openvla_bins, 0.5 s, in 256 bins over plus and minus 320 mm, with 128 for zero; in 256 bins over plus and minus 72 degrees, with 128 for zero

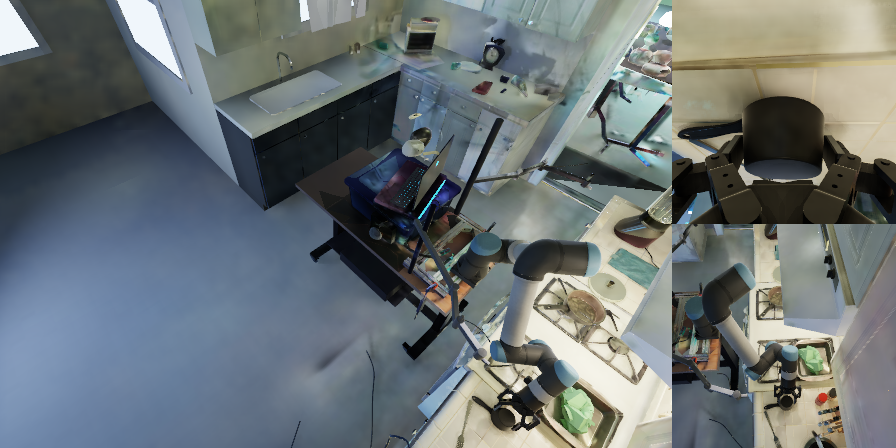R 626 715 1202, -54 76 36, 60 65 -47, 69. Camera 1412, 0 -64 -77

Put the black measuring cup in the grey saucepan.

125 121 119 150 160 107 86
